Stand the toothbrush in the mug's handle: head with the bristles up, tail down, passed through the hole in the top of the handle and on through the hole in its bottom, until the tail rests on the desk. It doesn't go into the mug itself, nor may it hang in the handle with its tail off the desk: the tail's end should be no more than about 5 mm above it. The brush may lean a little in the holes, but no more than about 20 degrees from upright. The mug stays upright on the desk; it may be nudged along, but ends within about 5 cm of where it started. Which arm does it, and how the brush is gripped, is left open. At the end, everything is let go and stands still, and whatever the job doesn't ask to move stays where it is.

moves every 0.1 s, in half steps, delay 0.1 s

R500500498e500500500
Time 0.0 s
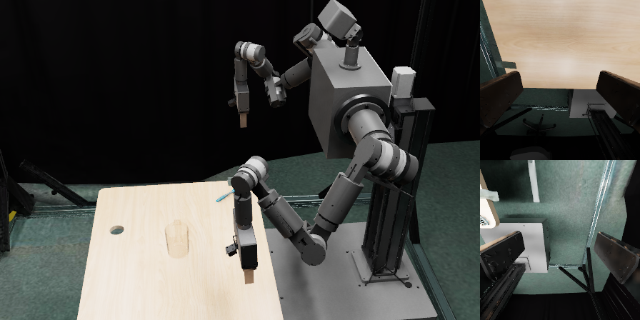C535 R508790743502600500490500600086e540760775 L511791534505600500487500599086e555759522

R501504494500504500500e500504496 L497500506
R499508490498510500500e501506492 L499500508
R500510484498516500500e501508490 L499500506
R498512478498520500500e501508486 L498502504
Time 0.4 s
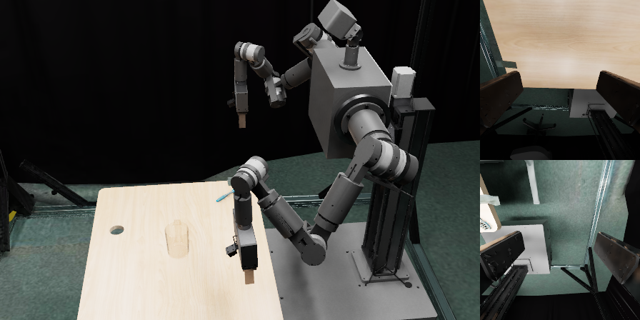C535 R507790742502600499498501600086e540761774 L511791534505600500487500599086e555759522

R497516474498524500500e500510482 L500502504
R497518470498530498500e502512478
R497520468498532498500e503514474
R496522463498536500500e505516472
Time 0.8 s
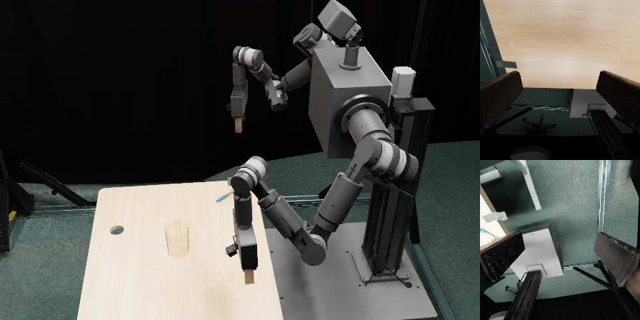C535 R506794736502600498521502598086e540763770 L511791534505600500487500599086e555759522

R496524459498540500500e505516470
R499524456498542498500e505516468
R499524454498544498500e506516464
R497526451498546500500e508518463
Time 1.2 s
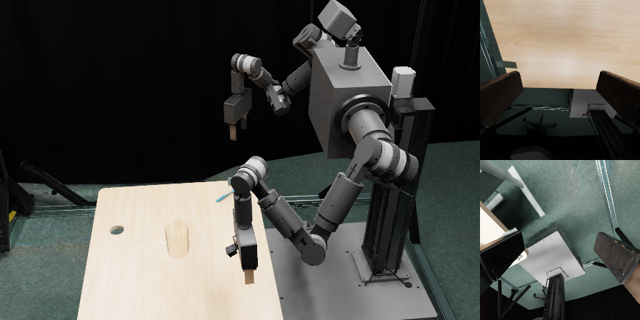C535 R505799728501600496552503585086e541766763 L511791534505600500487500599086e555759522

R499528452498548498500e510518463
R499526450496548498500e512516461
R500526446496550500500e512516459
R502526446498552498500e514516459
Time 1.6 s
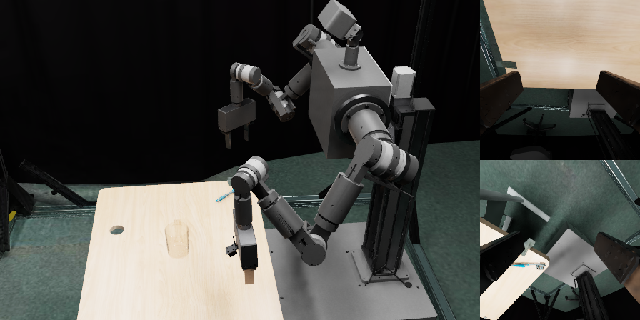C535 R503804718500600494581504559086e542770755 L511791534505600500487500599086e555759522

R504524446498552498500e513514457
R504522444498550500500e515514457
R506522444498550500500e517512458
R506520444496550498500e517510458
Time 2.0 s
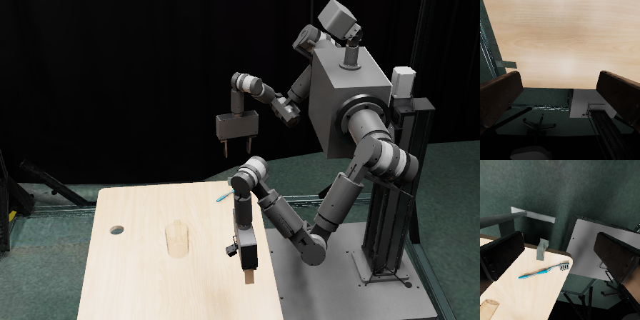C535 R503809707498600493597503522086e545772746 L511791534505600500487500599086e555759522

R506518446496550498500e517510458
R506516446498548500500e518508460
R508514447498546500500e520506462
R509512449496544500500e520506464
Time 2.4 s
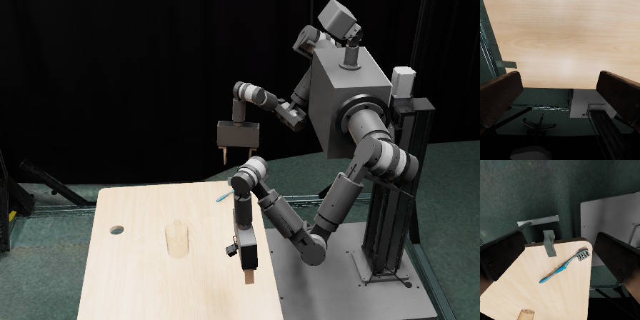C535 R504813696496600493599503484086e549774738 L511791534505600500487500599086e555759522

R509512453496542502500e522506466
R509510455496540502500e520504466
R509506457496538500500e517502468
R506504458496534500500e515500469
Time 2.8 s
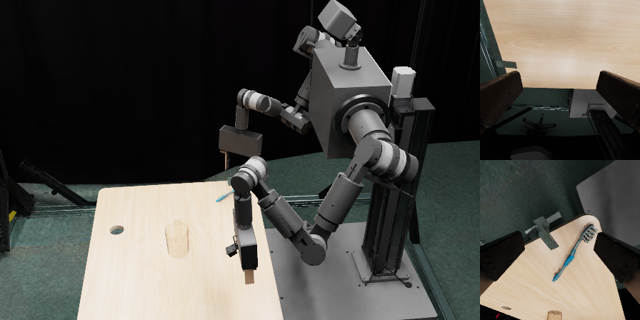C535 R504815688493599492589503454086e552775731 L511791534505600500487500599086e555759522

R506504460496530502500e515500473
R508502467496528502500e516500478
R507500471496524500500e514500479
R507500475496520500500e512500481
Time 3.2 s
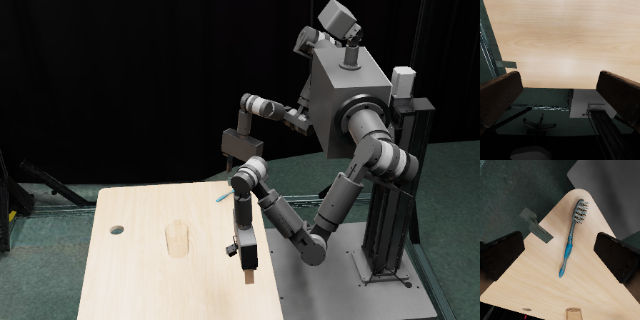C535 R505815681491599492576502436086e555775726 L511791534505600500487500599086e555759522

R506500479496516500500e509500487
R506500485498510500500e507500491
R505500490e507500495
R505500492e504502498
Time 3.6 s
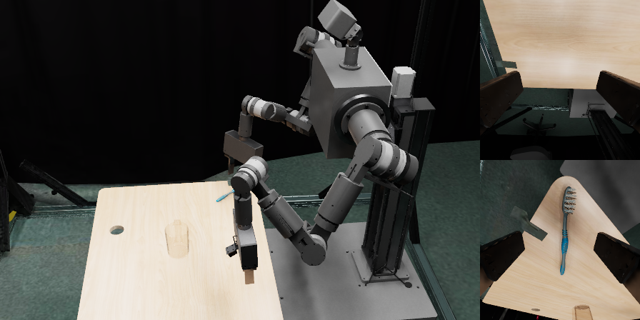C535 R506816678490599492571501430086e556775724 L511791534505600500487500599086e555759522

R503500494
R502498496
R504498496
R504500496
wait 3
R499506494498502500460
